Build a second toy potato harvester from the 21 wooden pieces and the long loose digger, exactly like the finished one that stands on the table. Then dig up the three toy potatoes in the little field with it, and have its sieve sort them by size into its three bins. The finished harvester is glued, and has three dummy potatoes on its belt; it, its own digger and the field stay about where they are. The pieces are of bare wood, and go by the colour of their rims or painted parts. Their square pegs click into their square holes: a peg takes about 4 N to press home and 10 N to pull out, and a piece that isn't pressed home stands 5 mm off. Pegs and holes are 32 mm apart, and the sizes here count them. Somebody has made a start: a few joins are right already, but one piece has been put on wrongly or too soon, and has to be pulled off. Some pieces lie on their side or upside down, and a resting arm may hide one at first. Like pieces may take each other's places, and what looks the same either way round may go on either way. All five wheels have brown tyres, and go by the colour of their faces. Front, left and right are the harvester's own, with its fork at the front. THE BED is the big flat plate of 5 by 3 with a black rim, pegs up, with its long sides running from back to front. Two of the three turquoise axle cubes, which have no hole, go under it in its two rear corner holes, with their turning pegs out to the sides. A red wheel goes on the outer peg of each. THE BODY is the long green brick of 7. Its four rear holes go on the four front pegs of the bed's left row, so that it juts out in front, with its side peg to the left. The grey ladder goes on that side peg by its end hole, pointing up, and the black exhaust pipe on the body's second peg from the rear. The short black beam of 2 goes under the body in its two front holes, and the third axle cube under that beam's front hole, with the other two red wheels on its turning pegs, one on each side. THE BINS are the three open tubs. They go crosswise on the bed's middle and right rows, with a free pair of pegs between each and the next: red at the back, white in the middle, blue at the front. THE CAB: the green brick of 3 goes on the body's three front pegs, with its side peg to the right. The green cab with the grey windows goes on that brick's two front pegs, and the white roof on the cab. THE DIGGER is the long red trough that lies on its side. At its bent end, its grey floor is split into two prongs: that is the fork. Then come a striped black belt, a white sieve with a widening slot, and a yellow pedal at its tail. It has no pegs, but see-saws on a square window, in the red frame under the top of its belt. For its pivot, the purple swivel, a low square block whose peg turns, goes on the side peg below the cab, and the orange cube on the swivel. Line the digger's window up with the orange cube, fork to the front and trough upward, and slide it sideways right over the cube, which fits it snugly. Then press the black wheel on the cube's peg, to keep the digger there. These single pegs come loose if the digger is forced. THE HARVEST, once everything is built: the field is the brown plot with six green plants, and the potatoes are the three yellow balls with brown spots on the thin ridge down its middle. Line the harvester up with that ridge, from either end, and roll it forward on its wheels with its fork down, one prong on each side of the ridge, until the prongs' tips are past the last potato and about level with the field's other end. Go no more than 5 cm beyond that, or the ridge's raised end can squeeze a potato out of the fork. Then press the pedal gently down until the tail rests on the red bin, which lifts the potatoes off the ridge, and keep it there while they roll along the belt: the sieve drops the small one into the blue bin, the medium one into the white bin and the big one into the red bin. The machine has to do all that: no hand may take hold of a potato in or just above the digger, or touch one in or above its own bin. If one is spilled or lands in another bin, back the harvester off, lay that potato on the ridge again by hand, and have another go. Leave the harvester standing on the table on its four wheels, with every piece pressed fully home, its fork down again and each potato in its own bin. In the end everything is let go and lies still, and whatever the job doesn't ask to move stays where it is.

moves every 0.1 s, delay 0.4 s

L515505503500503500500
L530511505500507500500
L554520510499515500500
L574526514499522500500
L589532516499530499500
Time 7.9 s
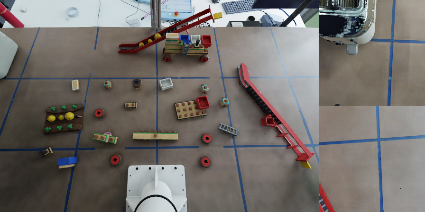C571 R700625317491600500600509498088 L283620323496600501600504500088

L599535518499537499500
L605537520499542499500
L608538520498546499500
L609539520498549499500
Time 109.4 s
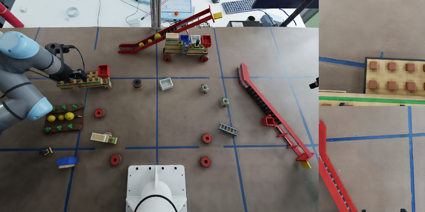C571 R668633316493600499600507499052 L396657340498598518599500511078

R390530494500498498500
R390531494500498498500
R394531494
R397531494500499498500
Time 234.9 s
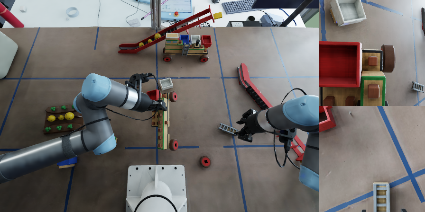C571 R594658275499600500461500408052 L506645297564577504577437488032

hold
hold
hold
hold
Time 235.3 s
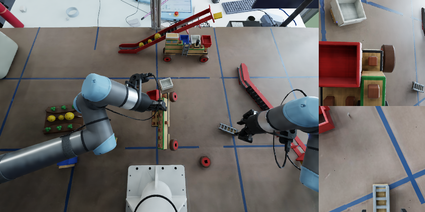C571 R594658274499600500460500408052 L506645297564577504577437488032

hold
R503509498
R506518496
R508527495
R510534495
R508537496
R506538497
R503531498
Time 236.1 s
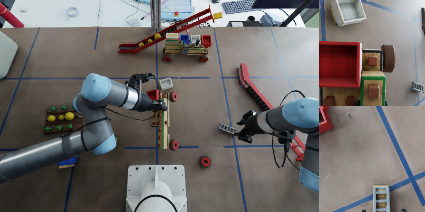C571 R595661274500600500460500408052 L506645297564577504577437488032

R500524499
R499515500
R499509500
R498505500500500500460
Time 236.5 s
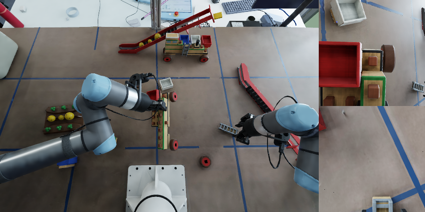C571 R597670273500600500460500408052 L506645297564577504577437488032

R498502500500500500460
R498501500500500500460
hold
R499500501500500500460
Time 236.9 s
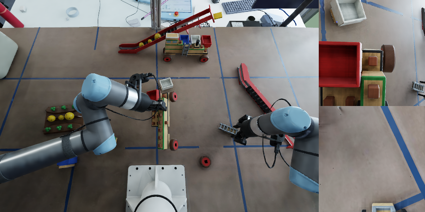C571 R598674273500600500460500408052 L506645297564577504577437488032

R499500501500500500469
R500500501500500500469
R500500500500500500469
hold
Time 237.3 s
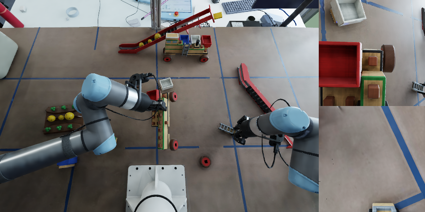C571 R597674273500600500460500408032 L506645297564577504577437488032

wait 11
R495488501500499501490
R491477501500499502490
R470465503501496508490
R451457504502494513490
R432455506503490519490
R416454507505488525490
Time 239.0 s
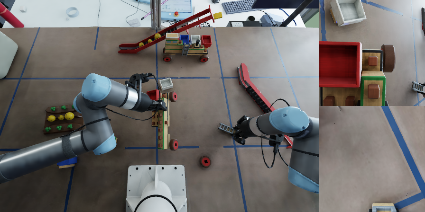C571 R597673273500600500461500408032 L506645297564577504577437488032

R407455508507486530490
R402457508508484533490
R400458508510483535490
R399461508511483536490
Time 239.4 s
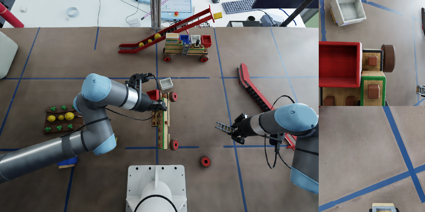C571 R585663274488599501466497406032 L506645297564577504577437488032

R398462507513484536490
R398463507514484536490
R402466507514487533490
R406469507513488530490
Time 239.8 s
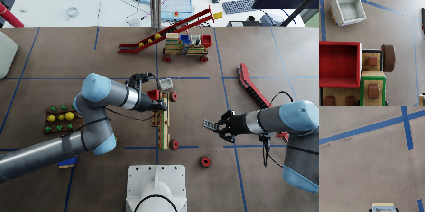C571 R561654276461592505479496402032 L506645297564577504577437488032

R417475506511491524490
R427479505509493520490
R442486504507495514490
R454490503505496511490
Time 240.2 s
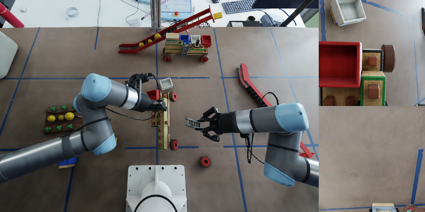C571 R537645277436576508492503400032 L506645297564577504577437488032

R466495502504497507490
R474497502503498505490
R483499501502499503490
R490499501
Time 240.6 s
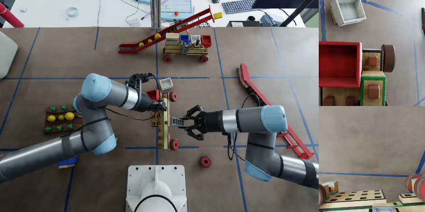C571 R521641279425566509496509400032 L506645297564577504577437488032

R495500501
R497500500
R499500500
hold
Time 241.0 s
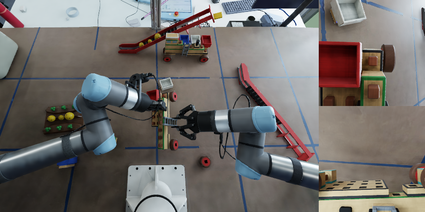C571 R514640279422562509498511401032 L506645297564577504577437488032

hold
hold
R497503501501499501490
R495506502502498501490
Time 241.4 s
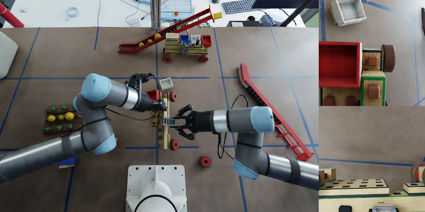C571 R513640279421561509498512401032 L506645297564577504577437488032

R495506502502498501490
R496505501
R497503500
R499502500
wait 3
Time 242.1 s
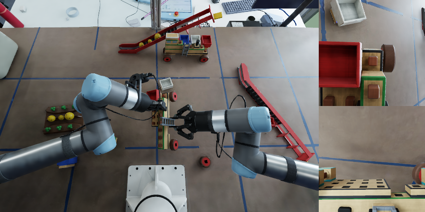C571 R512642280421560509499513401032 L506645297564577504577437488032

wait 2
R499499500
hold
R499500500
R499500501
R498501501
R498501501
R498502501
R498503501
R498503501
R498503501
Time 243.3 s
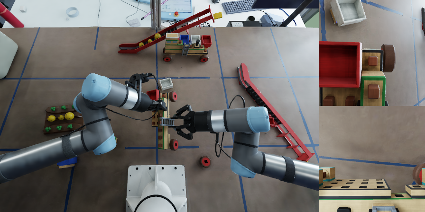C571 R512642279421560509499513401032 L506645297564577504577437488033

R498502500
R498501500
hold
hold
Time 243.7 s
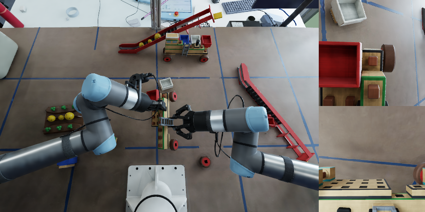C571 R511643280421560509499513401032 L506645297564577504577437488033

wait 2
R499501500
hold
R499501500
R498502501
R498502501
R498502501
R498502500
R498502500
R498502500
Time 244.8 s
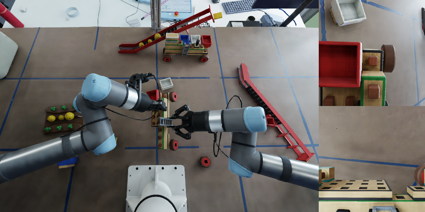C571 R510643280421560509499513401032 L506645297564577504577437488033

R498502500
R498502500
R499502500
hold
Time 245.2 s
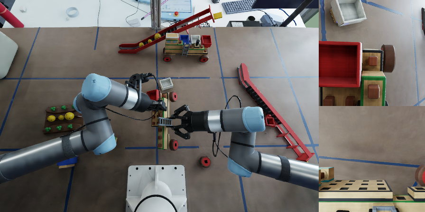C571 R509644280421560509499513401032 L506645297564577504577437488033

hold
hold
hold
hold
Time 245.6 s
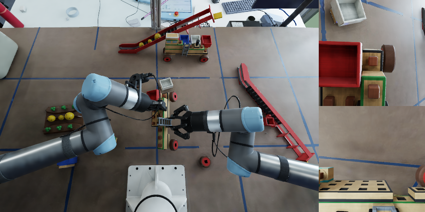C571 R509644280421560509499513401032 L506645297564577504577437488032

hold
R500500500
R500500500500500499520
R500500500500500499520
R500500500500500499520
R500500500500500499520
R500500500500500499520
R500499500500499500507
hold
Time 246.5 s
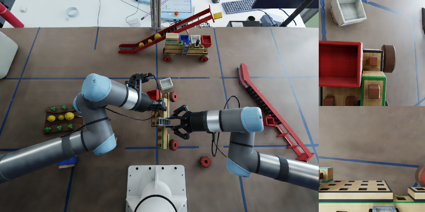C571 R509644280421560509499513401032 L506645297564577504577437489032

hold
hold
hold
hold
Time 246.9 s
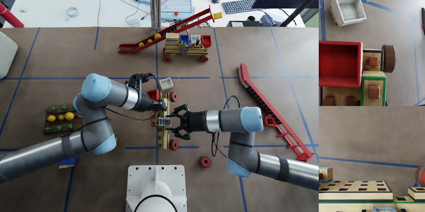C571 R509644280421561508500513401052 L506645297564577504577437488032

hold
hold
R508496500
R515490499
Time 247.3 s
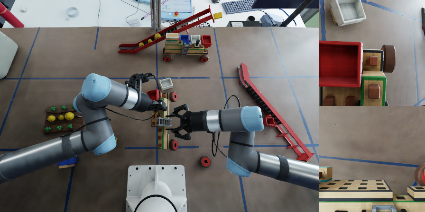C571 R509644280421561508500513401052 L506645297564577504577437488032

R522484498
R526480497
R521484497
R515489497
R509494498
R505497499
R502498499
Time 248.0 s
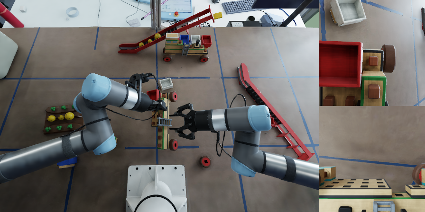C571 R514640280421560508500514401052 L506645297564577504577437488032

hold
hold
hold
hold
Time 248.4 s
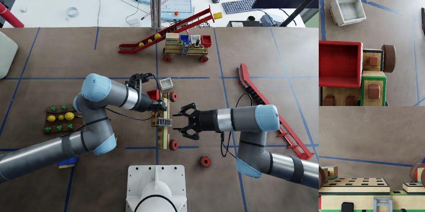C571 R516639279421560508500514401052 L506645297564577504577437488032

hold
hold
R512501492496504496520
R523500484491508492520
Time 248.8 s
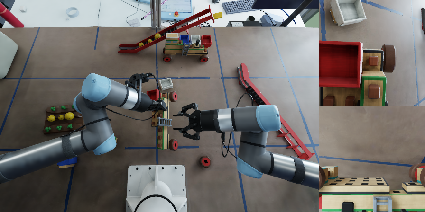C571 R516639279421561508500513401052 L506645297564577504577437488032

R536505472483515485520
R545510462476521479520
R548515457472527475513
R549518454470531472500
R548520454471534470500
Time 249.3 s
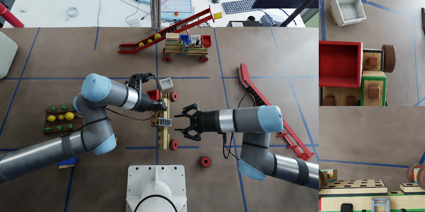C571 R519639277424564508497509400059 L506645297564577504577437488032

R546521454473537469500
R545522455476539468500
R545523455478541468500
R544524455482541469500
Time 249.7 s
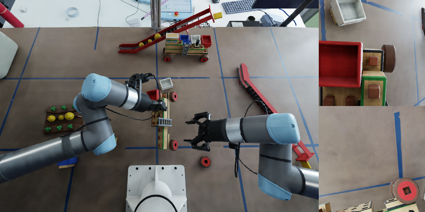C571 R530642267441581506474489404072 L506645297564577504577437488032

R543525455485540469500
R539525458489536472500
R536524460492532475500
R529522467494526480500
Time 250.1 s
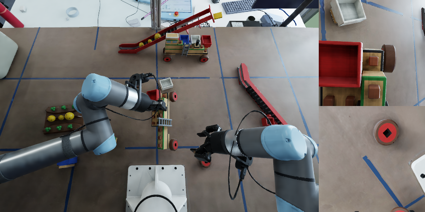C571 R541648256466594503441482422072 L506645297564577504577437488032

R524520473496520485500
R517517480498515489500
R512515485499511492500
R508512490499507495500
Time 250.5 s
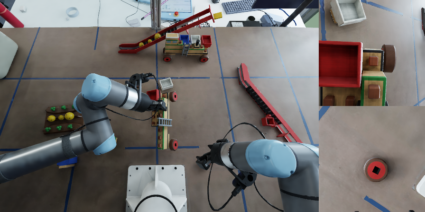C571 R551654246490599501417492444072 L506645297564577504577437488032

R505508494500504497500
R502505496
R501503498
R500502499
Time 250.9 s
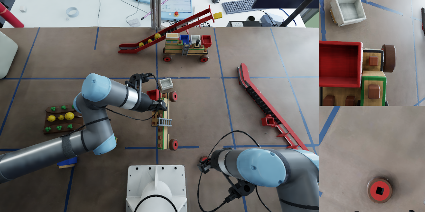C571 R555658242499600500411499455072 L506645297564577504577437488032

hold
hold
hold
hold
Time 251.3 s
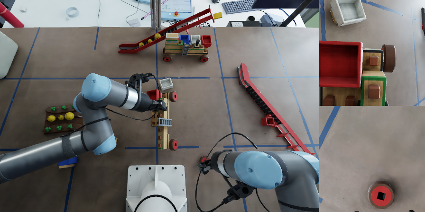C571 R555659241500600500410500456072 L506645297564577504577437488032

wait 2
R501509497
R503519493500501500500
R503528491
R505534490500502500500
R504537493
R503538495
R503531497
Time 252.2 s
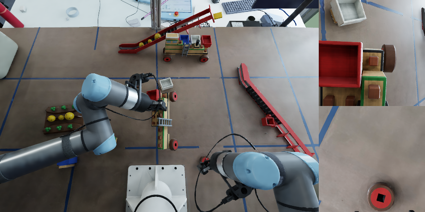C571 R555661240500600500410500456072 L506645297564577504577437488032

R501524499
R500515499
R500509500
R500505500500500500460
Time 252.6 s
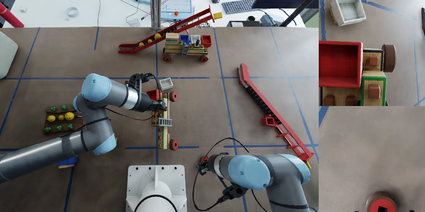C571 R556671238500600500409500458072 L506645297564577504577437488032

R500502500500500500460
R500501500500500500460
hold
R500500500500500500460
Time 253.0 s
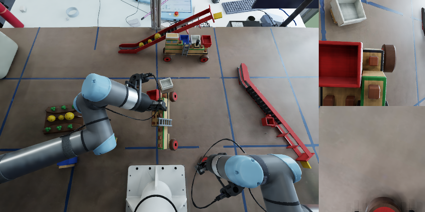C571 R557675238500600500409500458072 L506645297564577504577437488032

R500500500500500500460
R500500500500500500460
R500500500500500500460
hold
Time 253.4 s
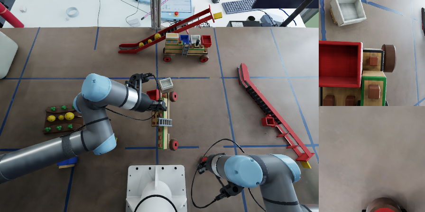C571 R557675238500600500409500458052 L506645297564577504577437488032

hold
L499497501495494499490
L498494502489487498490
L497491505481476497490
L496488507475468495490
L495487509470461494490
